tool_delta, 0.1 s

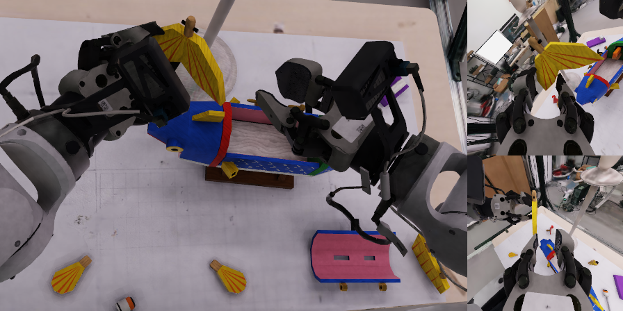R 185 508 234, -75 30 59, 63 5 78, 34. L 64 540 276, 59 16 79, 63 52 -58, 36. Camera 852, 26 92 28, 96 -27 0

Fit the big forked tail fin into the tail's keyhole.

R506490514502503499499 L496493500503504499464
